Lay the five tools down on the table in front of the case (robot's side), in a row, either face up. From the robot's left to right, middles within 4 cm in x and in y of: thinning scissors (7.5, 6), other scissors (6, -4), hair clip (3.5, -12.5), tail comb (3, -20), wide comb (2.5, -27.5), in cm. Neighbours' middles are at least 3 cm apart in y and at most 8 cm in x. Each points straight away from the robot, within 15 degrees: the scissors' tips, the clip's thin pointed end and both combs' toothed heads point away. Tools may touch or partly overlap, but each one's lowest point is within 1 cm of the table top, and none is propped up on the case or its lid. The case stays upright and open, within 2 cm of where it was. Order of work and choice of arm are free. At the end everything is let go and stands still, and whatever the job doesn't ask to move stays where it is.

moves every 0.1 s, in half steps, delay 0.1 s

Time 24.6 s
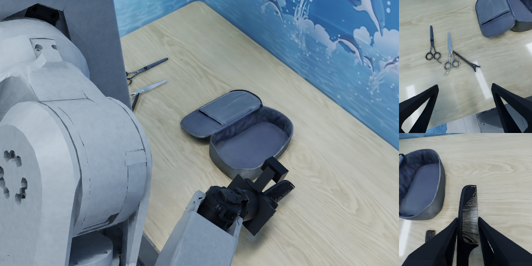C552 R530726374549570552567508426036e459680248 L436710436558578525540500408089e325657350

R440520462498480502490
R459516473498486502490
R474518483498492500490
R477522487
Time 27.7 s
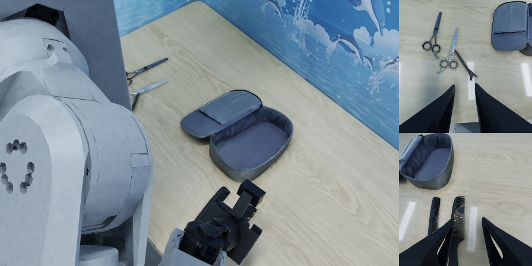C552 R521722360543570557576506435049e469661226 L442714438549582529569484429034e338668347

R533472462495504495500 L508520497486480500500e496512532
R513486479 L518516498487480494500
R495500493 L518518504485474494500
R492502499e521492495 L522526501481468492500e561528465
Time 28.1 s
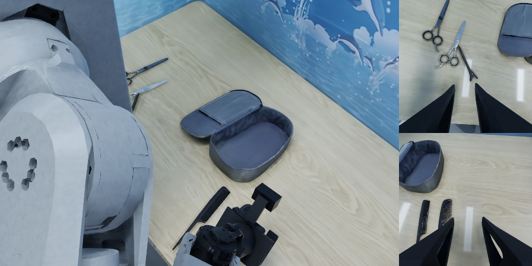C552 R526718355546570554575502434049e472658223 L444718438545585528580476444034e339670350

R494500499e525490495 L524526503483470490500
L522526505489480493500
R506494501 L522524503493488495500e510514513
R500496502 L515520506496492498500e483510538
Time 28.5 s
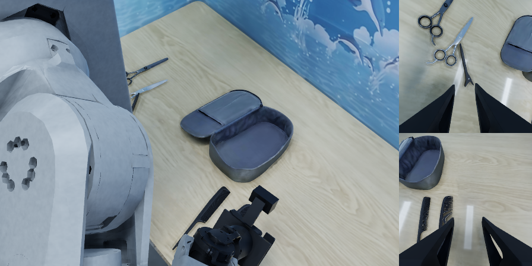C552 R525719354545571553575502434049e474656222 L448723438545585527586467460034e348674346

Re523494497 L509516509
Re529492495 L507514507498498500500
L510514503498496498500e479504536
L510512501498494498500e470502545
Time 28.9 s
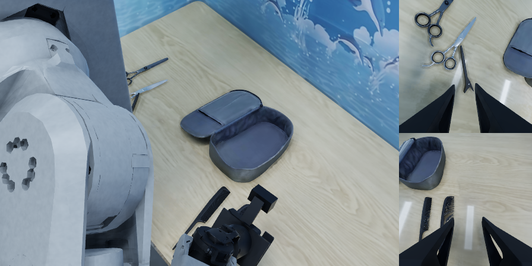C552 R524719354545571554575502434049e476656222 L450725440545585528586467462034e346676350

L506514503498498500500
Re525494497 L501510508
Re525494497 L504504502e487500523
Le485498520
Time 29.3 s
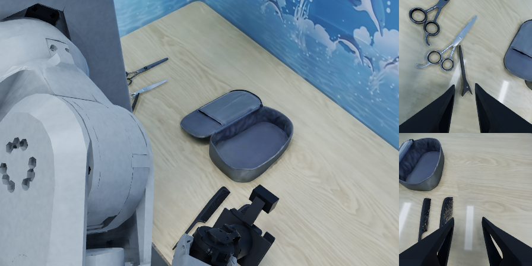C552 R525719354545571554575502434049e478655222 L451727440545585528587466465034e343676356

hold
hold
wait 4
L505514505
L511526507
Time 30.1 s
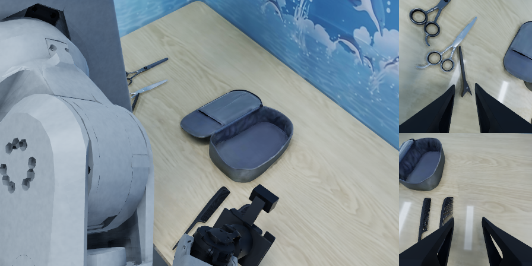C552 R525719354545571554575502434049e479655222 L451728440545585528587466464034e342676358

L513528508e493508537
L513518508e487506543
L507514509
L507512509
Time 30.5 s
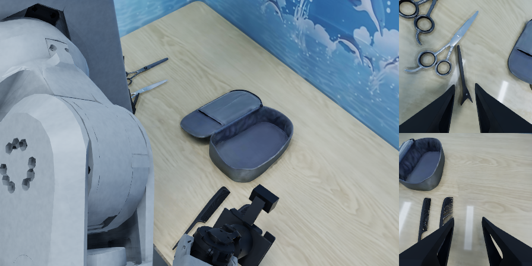C552 R525719354545571554575502434049e479655222 L454732441545585527587466464034e341677363

L507512505
L507512505e493504525
L510512503e492502529
L505508505
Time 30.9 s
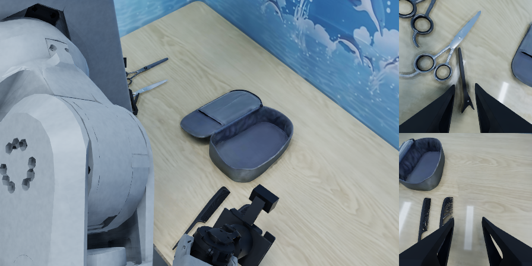C552 R525719354545571554575502434049e479655222 L455735442545585528587466465034e341678365

L501506506
L501506504
L502506502
L500506502
L500506502
L500506502
L500506502
L500506502
L500504502
L500504502
L500506500
L500506502
L500506502
L500506502500500500495
L500508502500500500495
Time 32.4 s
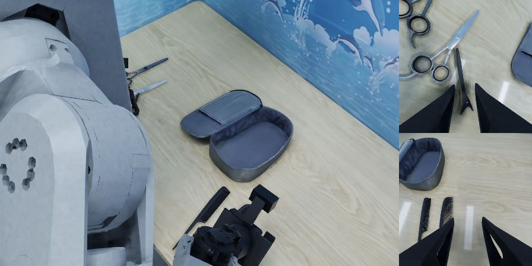C552 R525719354545571554575502434049e479655222 L455735442545585528587466464033e340678368

L502510500498500500490
L500508500498500500490
L498508498500500500490e490498513
L499504496500500500490e488496515
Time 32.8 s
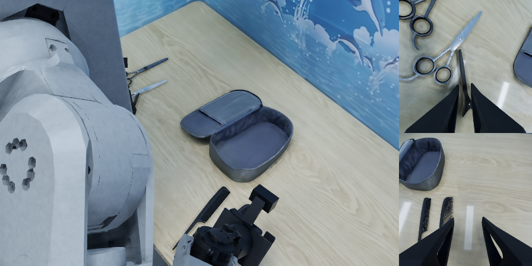C552 R525719354545571554575502434049e479655222 L455736443545585529587466465017e340678368

L499502496498502500492
L501502494498502500494
L501500494498500500495
L501500494500500500495
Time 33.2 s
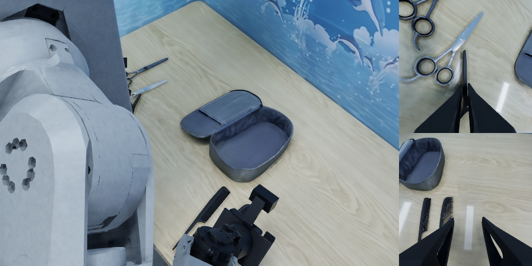C552 R525719354545571554575502434049e479655222 L454736443545585528587466465010e339678370

L490462497500500500495
L480422500498502500505
L489432505
L492476503
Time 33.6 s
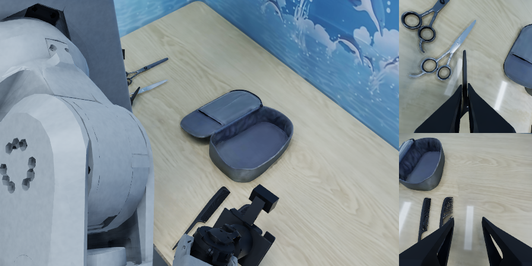C552 R525719354545571554575502434049e479655222 L453725445546584528586464465009e338677369

L497504496
hold
L498496500
L498496500
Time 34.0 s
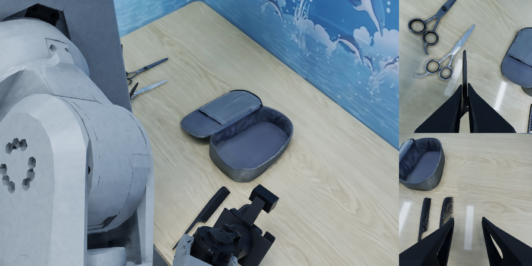C552 R525719354545571554575502434049e479655222 L453726444546584527586465465009e338677369

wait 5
L513496473498504498500
L529492447497508496500
L532490439495508495500
L531492443493512493500
L533496444493516493500e485496524
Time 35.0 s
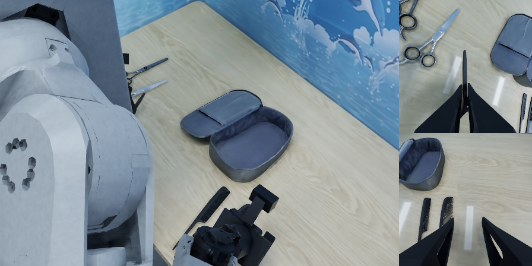C552 R525719354545571554575502434049e479655222 L458725434549584522584461461009e337676368

L529498447493516493500e481494538
L531500445491518493500
L531502445491520493500
L530502449491518493500e490502547
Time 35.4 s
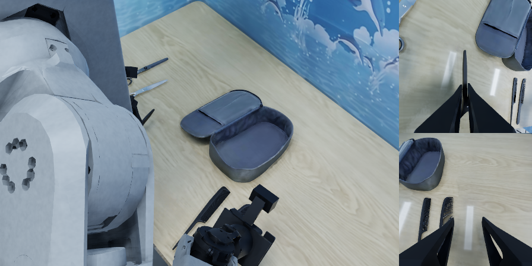C552 R525719354545571554575502434049e479655222 L464725420555583509576455453009e334675373

L533506448491518493500e491504559
L532508452493520493500
L531508458493518493500
L534512452491516495500e510512548
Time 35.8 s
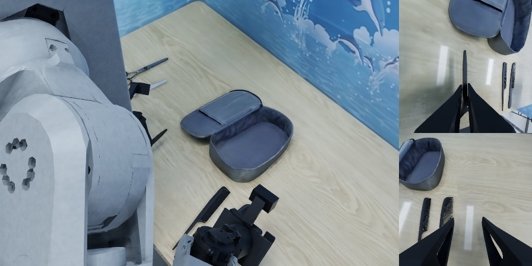C552 R525719354545571554575502434049e479655222 L469727409559581497567449447009e334676380

L534516450493514495500e512514552
L531516462495514495500
L520508486498506498500
L518510486
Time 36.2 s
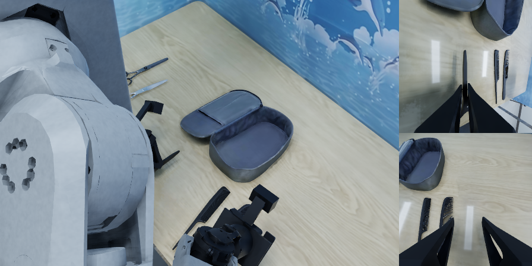C552 R525719354545571554575502434049e479655222 L475729399560578486560444444009e336678387

L519512480498502498500e511508528
L519514476e510508533
L515512494
L514510504
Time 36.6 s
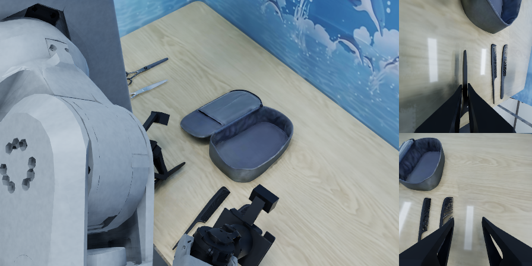C552 R525719354545571554575502434049e479655222 L478732393561578483559442444009e338679389

L513506494
L511506489e509506511
L511506491e508506515
L511506495500502500500
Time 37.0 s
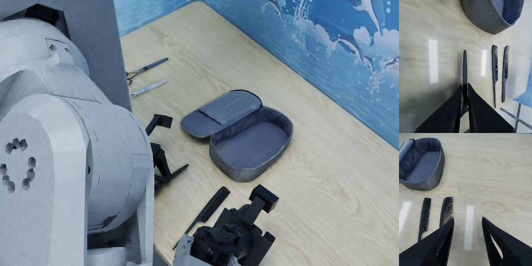C552 R525719354545571554575502434049e479655222 L480734391561578484559442443009e339680390

L508506497
L506502501
L504500502
L504500502
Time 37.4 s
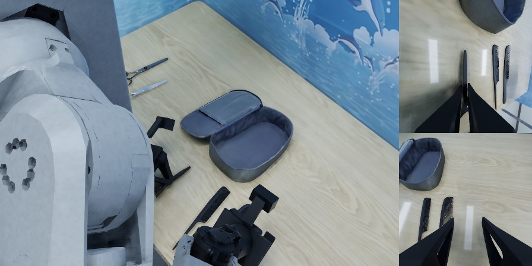C552 R525719354545571554575502434049e479655222 L481734392561578484559443443009e340681391

L504500502
L504500502
hold
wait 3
L500498500500500500516
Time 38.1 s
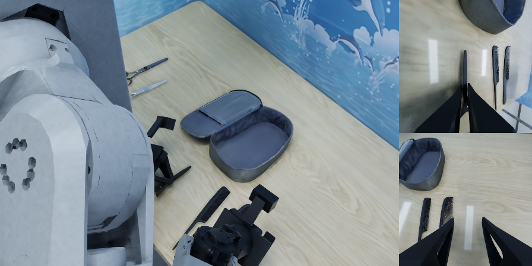C552 R525719354545571554575502434049e479655222 L481734392561578484559443443009e340681391

L500500500500500500516
L500500500500500500510
hold
hold
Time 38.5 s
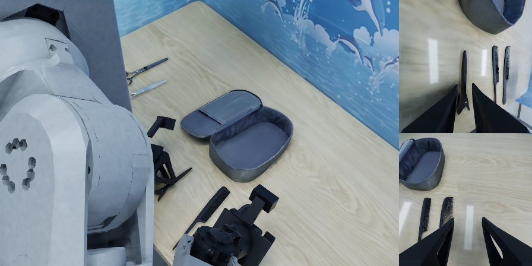C552 R525719354545571554575502434049e479655222 L481734392561578484559442443024e340681392

hold
L484464516
L468428530
L477442525
L486486502
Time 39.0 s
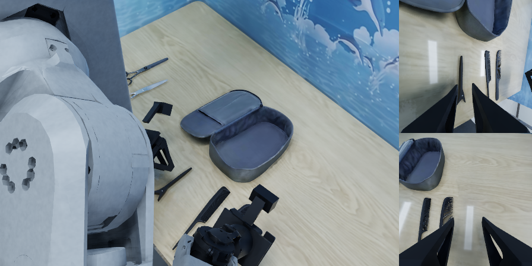C552 R525719354545571554575502434049e479655222 L480725397562577485558442443024e338680393

L491510489
L497504496
L496502498
hold
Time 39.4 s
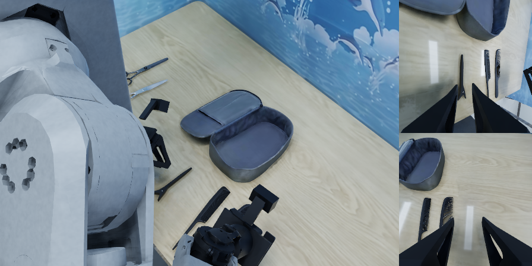C552 R525719354545571554575502434049e479655222 L478725396561577484558442443024e337679394

hold
hold
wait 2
L501502508504500499500e500500500
L503502529510500497500e500500498
